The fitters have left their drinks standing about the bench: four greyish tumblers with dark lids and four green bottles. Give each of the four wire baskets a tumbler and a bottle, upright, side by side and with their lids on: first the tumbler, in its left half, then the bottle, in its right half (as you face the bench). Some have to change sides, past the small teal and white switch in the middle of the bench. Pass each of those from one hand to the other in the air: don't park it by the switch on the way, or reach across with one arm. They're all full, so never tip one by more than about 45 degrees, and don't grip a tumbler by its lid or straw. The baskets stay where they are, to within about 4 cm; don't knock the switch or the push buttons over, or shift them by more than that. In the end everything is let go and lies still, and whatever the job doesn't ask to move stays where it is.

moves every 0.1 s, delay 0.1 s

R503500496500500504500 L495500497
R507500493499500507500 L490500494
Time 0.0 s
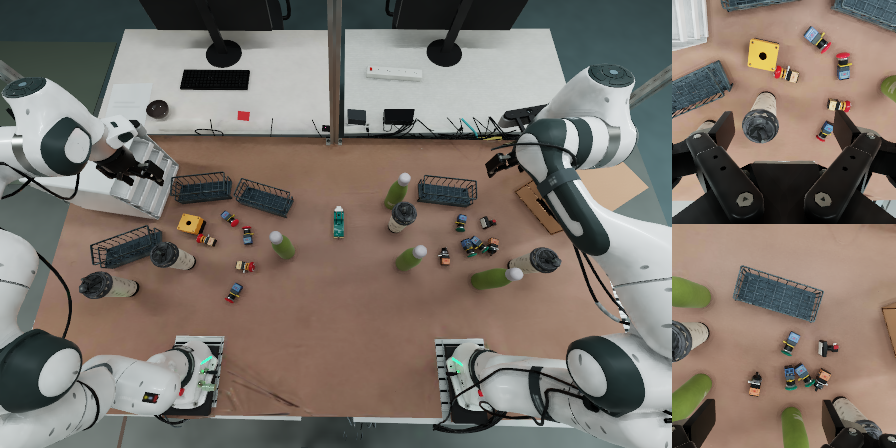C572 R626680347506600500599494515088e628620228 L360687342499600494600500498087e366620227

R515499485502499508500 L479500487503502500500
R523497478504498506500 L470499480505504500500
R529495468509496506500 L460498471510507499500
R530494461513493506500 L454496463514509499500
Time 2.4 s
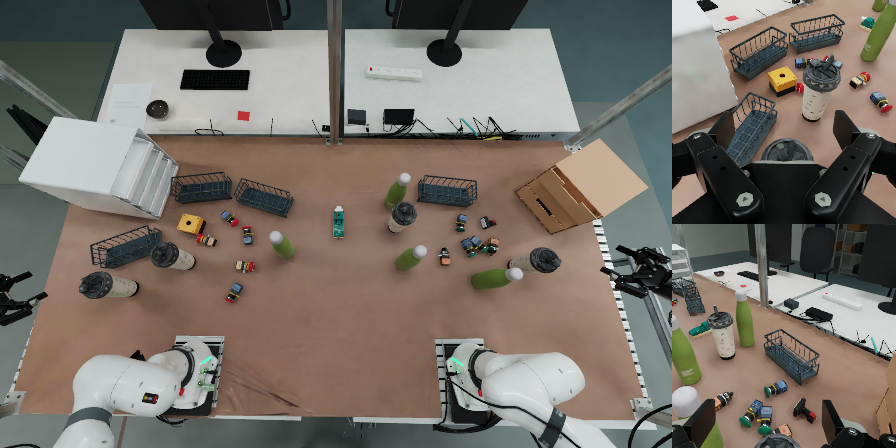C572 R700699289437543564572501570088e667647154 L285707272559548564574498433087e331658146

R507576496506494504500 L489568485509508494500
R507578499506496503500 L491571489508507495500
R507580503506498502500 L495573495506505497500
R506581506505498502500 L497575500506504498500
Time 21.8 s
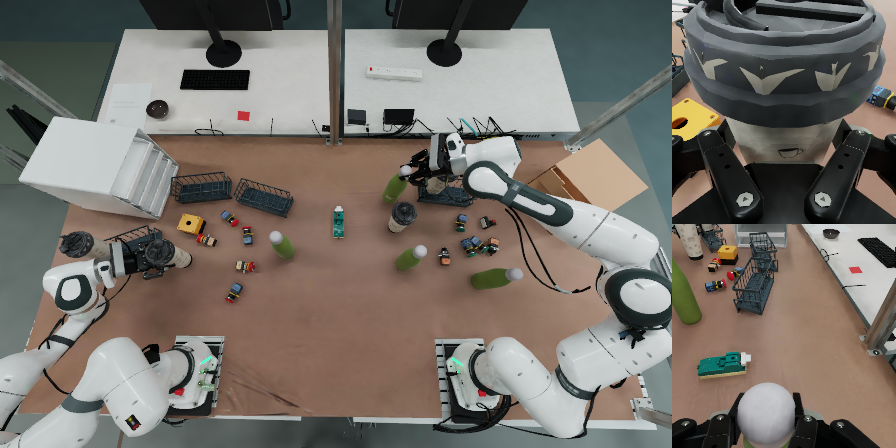C572 R562718371424564513517500599042e669655260 L348756304587538532534501406078e294688170

R518403491499500495490 L511415515
R524405490499502494490 L517423531499500498490
R526408489499502494490 L523430543
R530411489498504495490 L528442557499500498490
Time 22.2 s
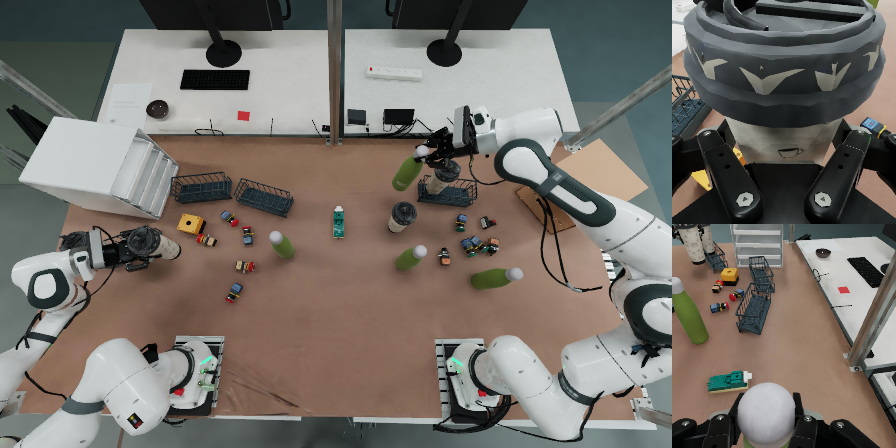C572 R569689373424564515518499598042e670648254 L349732309586538534536501407078e296684170

R532413489498504496490 L531451567499499498490
R537416490498505496490 L534464573
R540419490498506497490 L537474575499499499490
R547427492498508497490 L540482573
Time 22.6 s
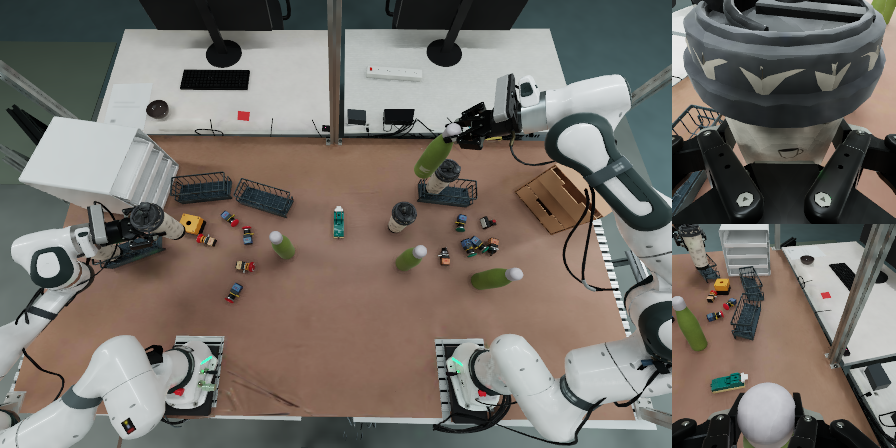C572 R584664374426565520525499597042e670642247 L358720327585537536539501408078e291681184

R552435493498509497490 L542487572499499500490
R560455495498511497490 L546491568499498500490
R565471498498512498490 L548493566
R562497500498512498490 L552493562499498500490
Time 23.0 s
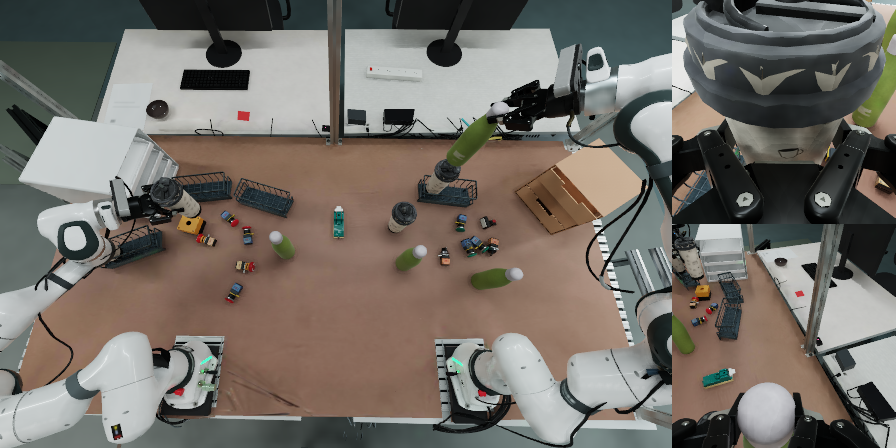C572 R608647376430565529538499593042e671640242 L371719347585537538540501409078e288679207

R558517501497511498490 L555492560499497500490
R544543502497509498490 L559491557499497500490
R531562504498507499490 L562491555
R514578504500504499490 L564492550500497501490
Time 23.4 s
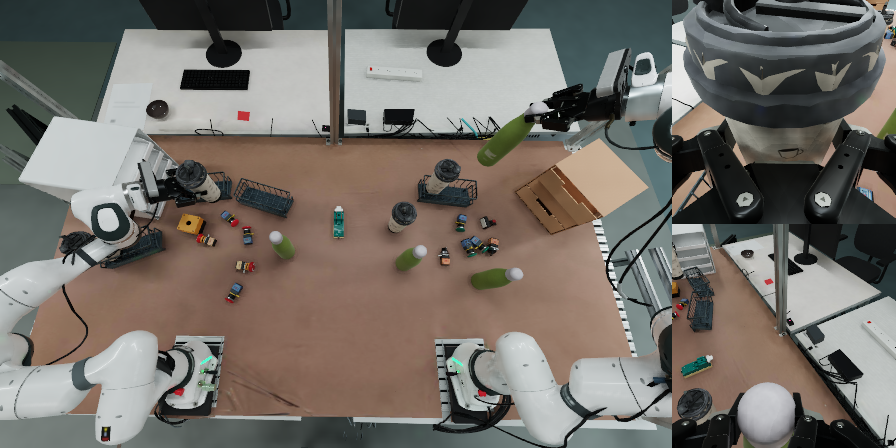C572 R634652378436566538552501586042e676640236 L389719363584537540543500410078e291678228

R503587502501502499490 L564492547500497501490
R492586499 L556502540500497501490
R486582496 L547512533
R482566494501497499490 L529519524
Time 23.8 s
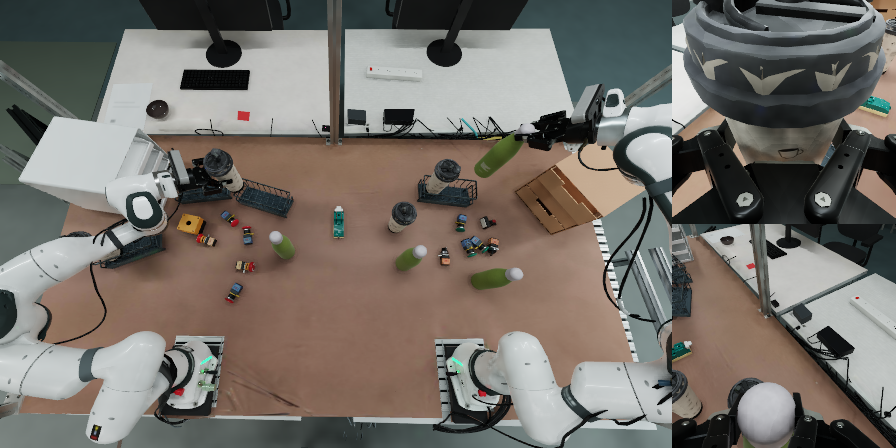C572 R641678381438567542557502582042e683644233 L408722373583536542545499411078e299677246

R482554494502497499490 L515522518
R484536494502497499490 L505515513
R487525495502497499490 L501507511
R489513495502497498490 L501496511504500499490
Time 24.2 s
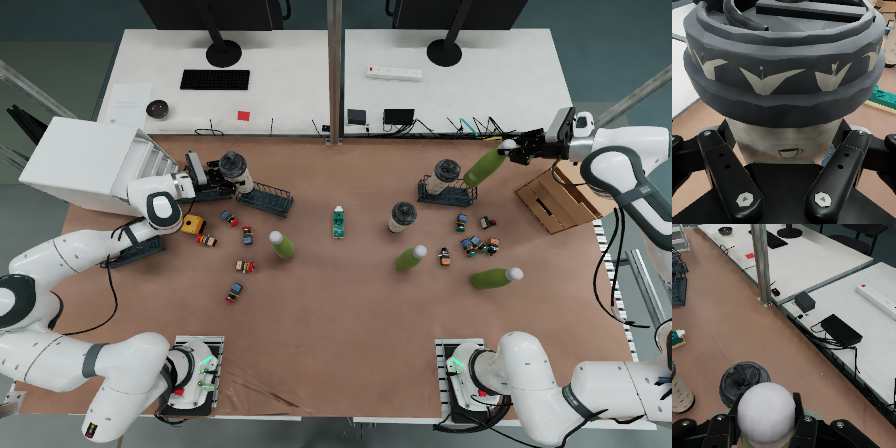C572 R640695381438567542557502582042e686647233 L414732376582540541546497411078e303679254

R490505495502497498490 L503489511505500499490
R490501496502497498490 L505485511505500498490
R490500496502498498490 L505485511505500498490
R490500496502498498490 L506485510505501498490
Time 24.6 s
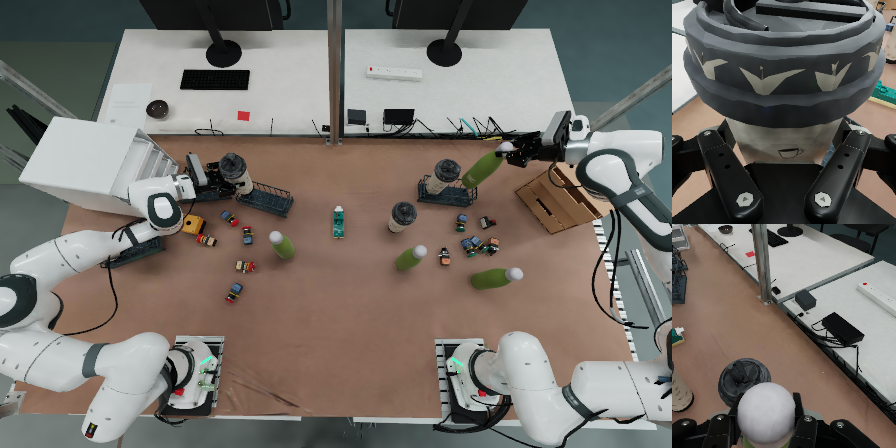C572 R640698380438566542557502582042e687648233 L413734376581541542547497412078e303679254

R489500495501497498490 L506485510505501498490
R490500495 L506485509504501498490
R493499496 L505487507503500498490
R497499497 L503492504
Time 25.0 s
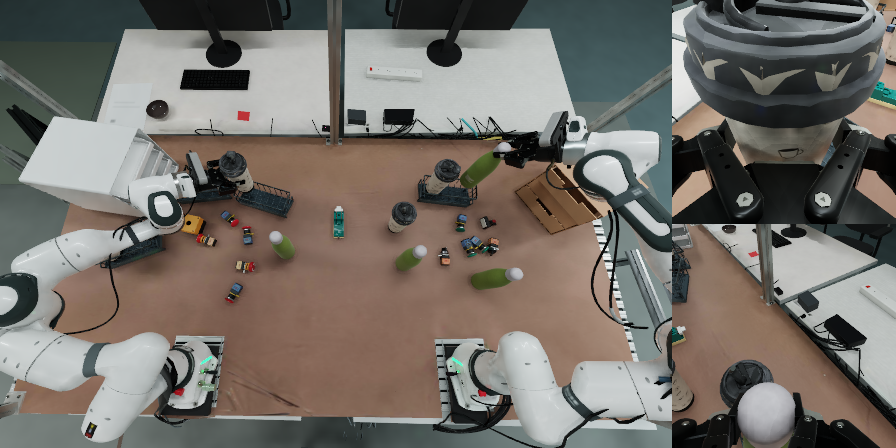C572 R637698380437566541555500583042e687648233 L414732378582539543547500412078e304679255

R500500498 L501496501
R502500498
R502500499
R502500499
